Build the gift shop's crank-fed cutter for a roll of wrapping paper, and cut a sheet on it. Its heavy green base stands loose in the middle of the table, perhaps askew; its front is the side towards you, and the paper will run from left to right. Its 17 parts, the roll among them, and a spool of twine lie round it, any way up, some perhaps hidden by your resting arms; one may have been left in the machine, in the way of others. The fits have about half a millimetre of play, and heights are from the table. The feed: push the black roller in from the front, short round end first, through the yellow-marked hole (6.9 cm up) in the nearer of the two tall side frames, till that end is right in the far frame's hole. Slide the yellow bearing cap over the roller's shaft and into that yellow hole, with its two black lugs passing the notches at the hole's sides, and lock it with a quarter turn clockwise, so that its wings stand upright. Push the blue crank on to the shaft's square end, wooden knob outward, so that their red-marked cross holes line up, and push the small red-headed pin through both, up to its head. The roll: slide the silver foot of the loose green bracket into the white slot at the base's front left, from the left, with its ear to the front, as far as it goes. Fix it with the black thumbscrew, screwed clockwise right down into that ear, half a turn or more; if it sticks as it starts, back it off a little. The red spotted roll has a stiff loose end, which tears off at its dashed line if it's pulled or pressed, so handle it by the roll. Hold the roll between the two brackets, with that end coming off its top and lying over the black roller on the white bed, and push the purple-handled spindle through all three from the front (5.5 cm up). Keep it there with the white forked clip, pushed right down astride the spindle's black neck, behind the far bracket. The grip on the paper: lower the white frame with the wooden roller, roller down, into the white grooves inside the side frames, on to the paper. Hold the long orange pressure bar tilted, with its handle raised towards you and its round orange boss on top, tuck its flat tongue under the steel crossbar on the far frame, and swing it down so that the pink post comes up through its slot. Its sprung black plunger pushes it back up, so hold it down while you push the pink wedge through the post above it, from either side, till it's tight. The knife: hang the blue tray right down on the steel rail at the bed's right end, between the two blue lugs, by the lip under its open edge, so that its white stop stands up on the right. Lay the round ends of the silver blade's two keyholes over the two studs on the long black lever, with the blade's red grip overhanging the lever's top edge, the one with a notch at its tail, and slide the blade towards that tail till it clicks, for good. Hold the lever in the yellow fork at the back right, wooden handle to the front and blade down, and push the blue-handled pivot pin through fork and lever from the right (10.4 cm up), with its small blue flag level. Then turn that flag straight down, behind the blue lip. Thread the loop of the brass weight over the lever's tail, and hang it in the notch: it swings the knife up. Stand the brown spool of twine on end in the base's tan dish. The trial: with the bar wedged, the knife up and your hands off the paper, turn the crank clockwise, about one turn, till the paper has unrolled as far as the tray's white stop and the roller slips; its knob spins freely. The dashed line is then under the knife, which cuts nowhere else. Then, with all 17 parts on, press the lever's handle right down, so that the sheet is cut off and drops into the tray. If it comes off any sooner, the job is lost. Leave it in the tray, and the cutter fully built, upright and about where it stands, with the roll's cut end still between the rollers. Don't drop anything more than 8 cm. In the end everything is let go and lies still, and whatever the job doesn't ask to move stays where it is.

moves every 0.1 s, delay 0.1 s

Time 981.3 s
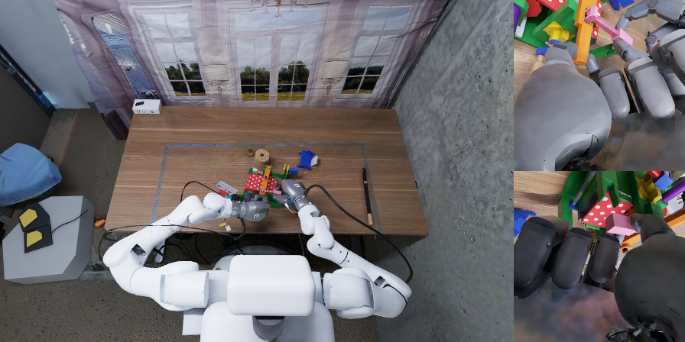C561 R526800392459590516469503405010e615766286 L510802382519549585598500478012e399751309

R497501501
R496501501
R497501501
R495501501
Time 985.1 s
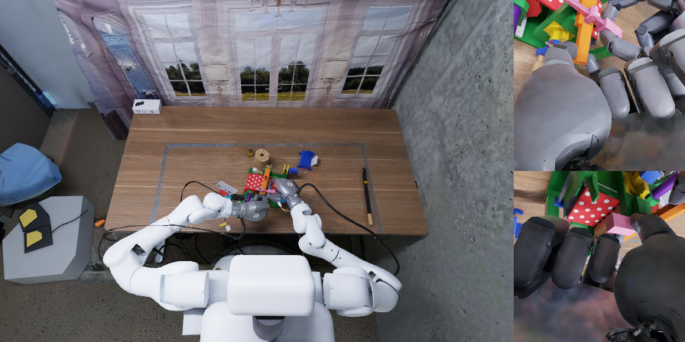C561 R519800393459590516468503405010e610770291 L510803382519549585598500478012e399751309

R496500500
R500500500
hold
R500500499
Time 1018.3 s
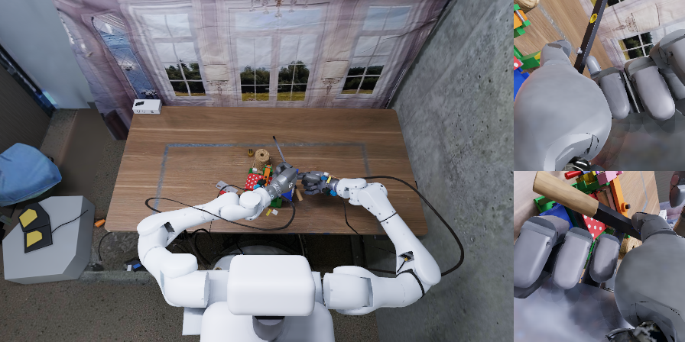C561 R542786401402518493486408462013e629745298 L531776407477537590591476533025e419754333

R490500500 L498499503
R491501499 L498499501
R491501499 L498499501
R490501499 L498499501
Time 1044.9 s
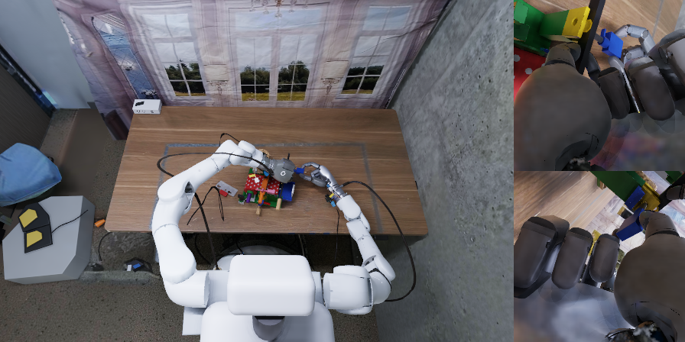C561 R558810422404525516478479405027e607770302 L538807418523574563596493473005e438733355

L500507501
L500508501
L500507500
L500505500
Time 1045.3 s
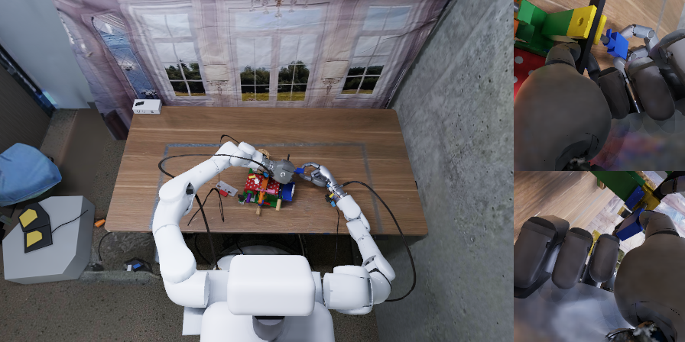C561 R558810422404525516478479405027e607770302 L538809418523574563596493473005e439734355

L500502501
hold
hold
hold
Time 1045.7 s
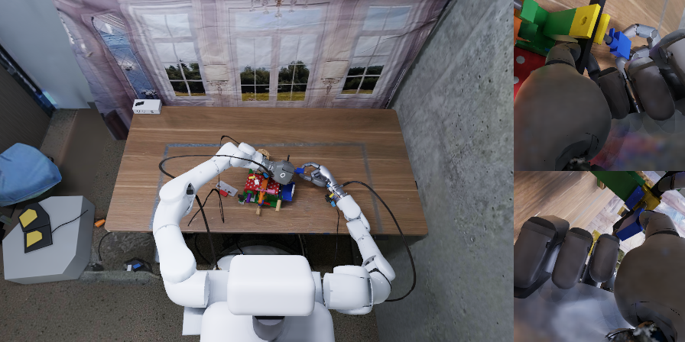C561 R558810422404525516478479405027e607770302 L538810418523574563596493473005e439735355

hold
L500500502
L500500502
hold
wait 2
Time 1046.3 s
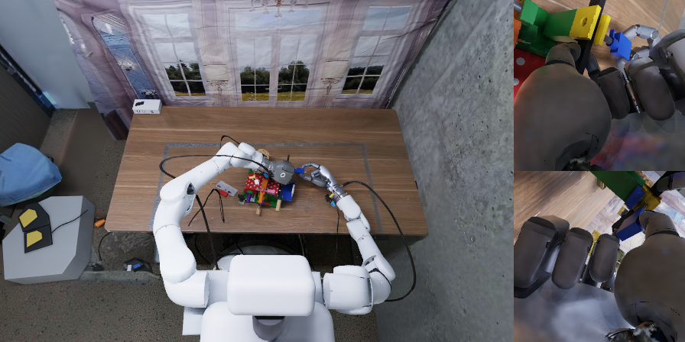C561 R558810422404525516478479405027e607770302 L538810418523574563596493473005e440735355

L500498501
L500498501
L500498501
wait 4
R499500501
R497500501
R496500501
R495500501
R495501501
R500500500
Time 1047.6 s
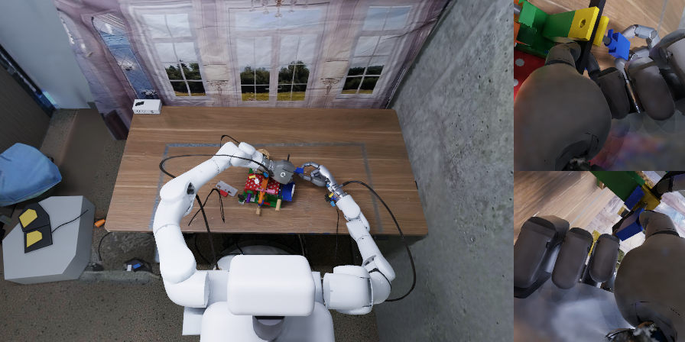C561 R558810423405525516478479405027e607770302 L538810418523574563596493473005e440734355

R500500500
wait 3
R499500500
R497500500
R497500501
R496500501
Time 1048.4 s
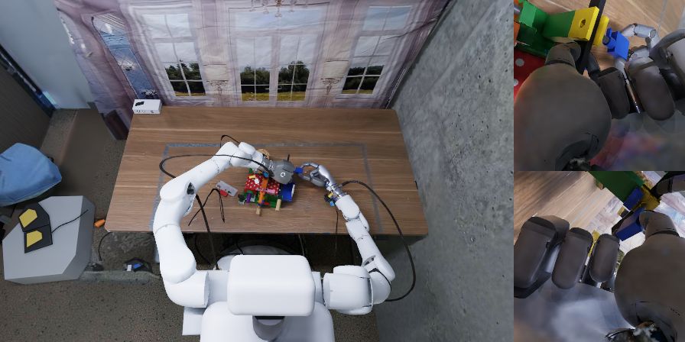C561 R557810423404525516478479405027e606770302 L538810418523574563596493473005e440734355

R496500501
R496500501
R495500501
R494500501
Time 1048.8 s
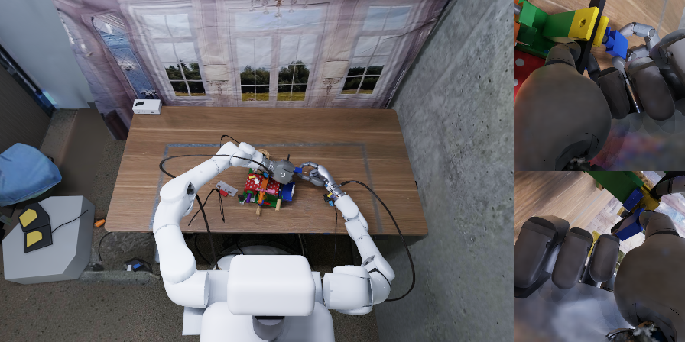C561 R556810423405525516478479405027e606770302 L538810418523574563596493473005e440734355

R492500501
R492500501
R492500499500499501490
R492500497500498501490
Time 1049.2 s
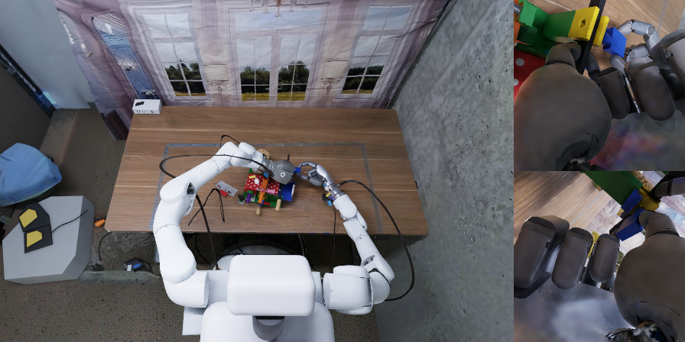C561 R554810423405525516478479405027e606770302 L538810418523574563596493473005e440734355

R493500497
R492500498
R492500498
R493500498
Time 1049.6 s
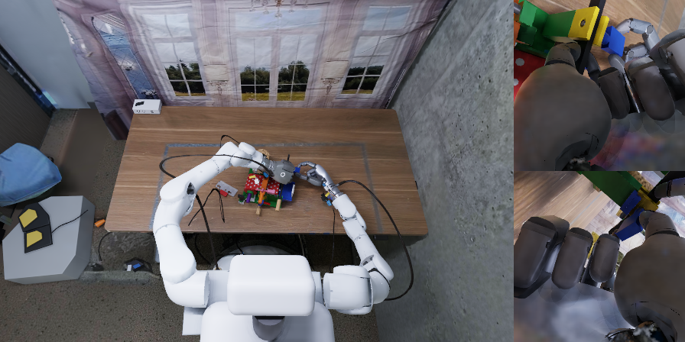C561 R554810424404524516478478405027e606770302 L538810418523574563596493473005e440734355

R494500498
R495500497
R495500497
R495500497
R495499498
R495499498
R495500497
R495500497
R496499498 L500500500500500500514
R496499498 L500500500500500500514
R495499498 L500500500500500500510
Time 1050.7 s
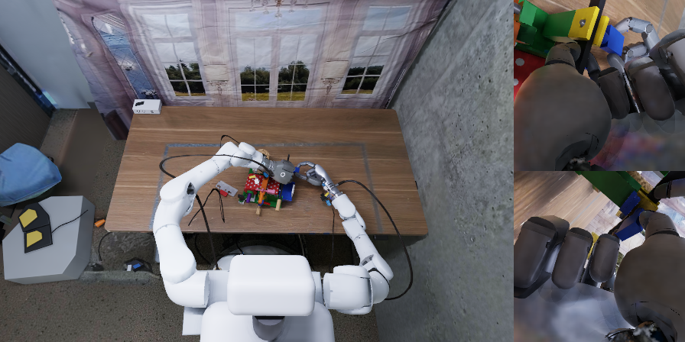C561 R553810424404524516479478405027e605770302 L538810418523574563596493473013e440734355

R496500498
R496500497
R496500497
R496499498
R496499498
R496499498
R496500497
R496500497
R496499498
R496499498
R496499498
R496499498
R495499498
R495499498
R494499498
R494499498
R493499499
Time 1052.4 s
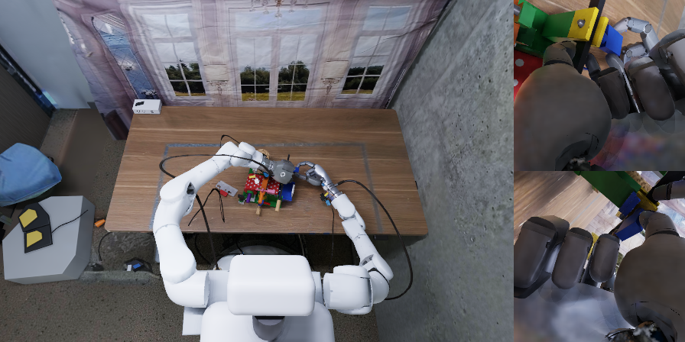C561 R553810424404524516479478405027e605771303 L538810419523574563596493473015e440734355

R493499499
R494500498
R495500498
R500500500500500500490
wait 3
R499500500495500501490 L499494495
R499500499489500502490 L497489490
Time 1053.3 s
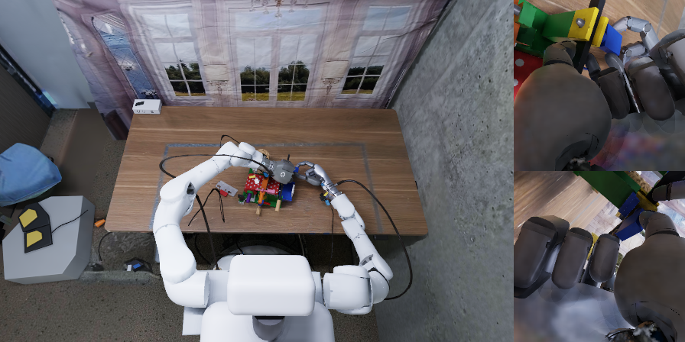C561 R552810424404524516479477405027e606770302 L538810418523574563596493473015e439734355

R499500499486500503490 L494479484
R499500499486500503490 L492473479500499499500
R499500499491500502490 L496479485
R499500499490500502490 L494481492497494496505
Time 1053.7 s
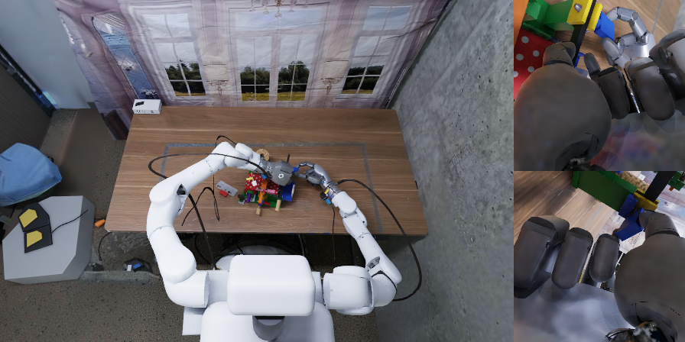C561 R552810424403523512480460411027e611767299 L535802413522574564596493475015e431733353

R499500499485500504490 L489481495493487494505
R499500499482500504490 L483482502493484494506
R499500499482500504490 L485484504493485493500
R500499499482499504490 L486487507493484493505
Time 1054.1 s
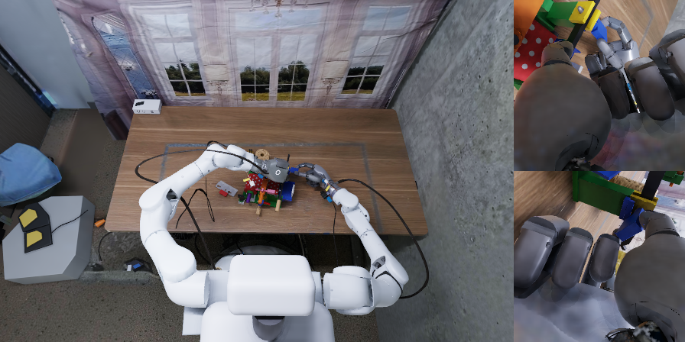C561 R552810424402518507483439423027e615763299 L530795412517579559598483495021e423736348

R500499499481499504490 L484489511493484493500
R500499500481500503490 L485492512493484493505
R499499500481500503490 L484493514493483493500
R500499500481500504490 L485495514493484493500
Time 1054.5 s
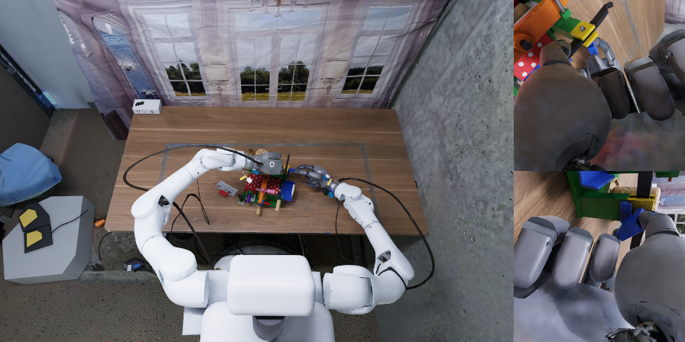C561 R552810423401514503486421440027e618760302 L525792416512583554595475517026e418738344

R500499500481500504490 L484496514493484493500
R500499500481499504490 L484498515492484493505
R500499500481499504490 L484499515492484493505
R499499500482500504490 L484501517493483493505
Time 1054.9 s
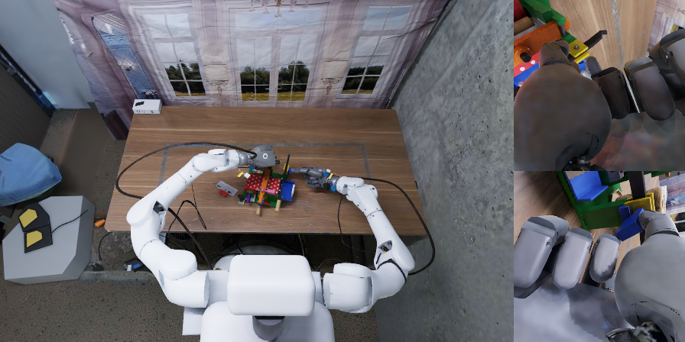C561 R552810423400509500492408462027e618756310 L520790421509588547586469541029e415741339

R499499500482500504490 L483502517493483493500
R499499500483500504490 L485503516492484493500
R499499501484500504490 L485503517492484493500
R499500500485500504490 L484504518492483493505
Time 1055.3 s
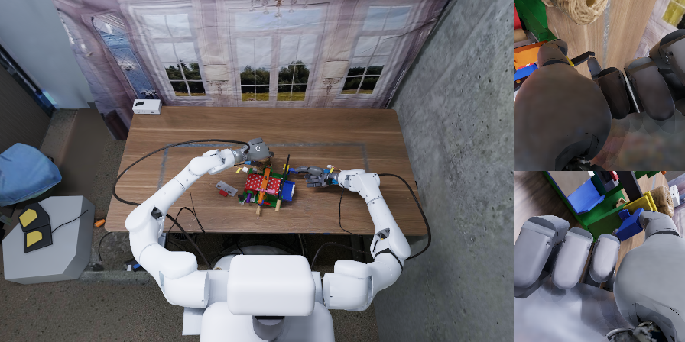C561 R552810423400503499497401485027e615752319 L514791428508592539571467563032e413745335

R499500500486500503490 L485506518492483493505
R500500501491500502490 L486507518493484493506
R500500501497500501490 L487508518493484493500
L486510518492484493500
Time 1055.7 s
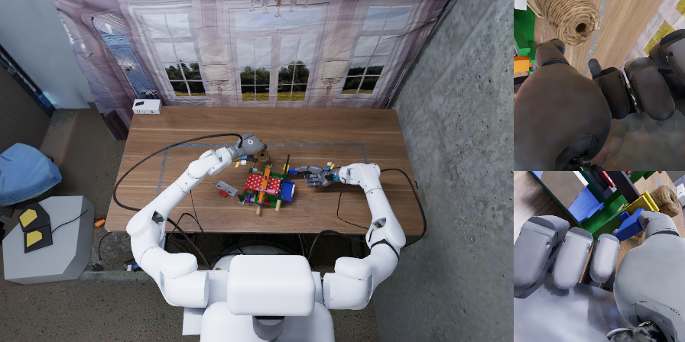C561 R552810423400499498501400500027e612749326 L508793436508595531551469581038e414749333

L487510518492484493500
L486511519492483493505
L487513519492483493505
L487515519492484493505
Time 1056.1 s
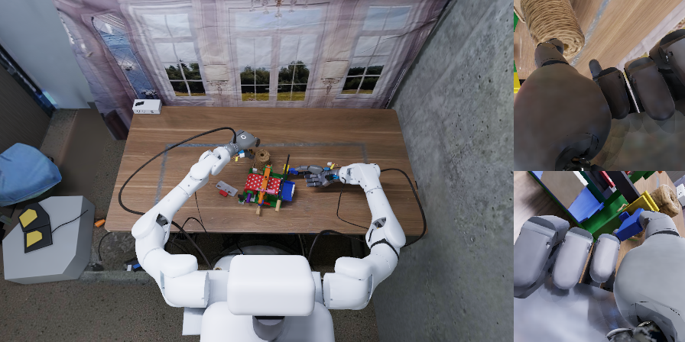C561 R552810423400499498501400500027e612749326 L503797443511597522528475593041e417753332

L488516518492484493500
Re503495501 L487518519492483493500
Re504494501 L489519518492483493500
L489522518491483493500
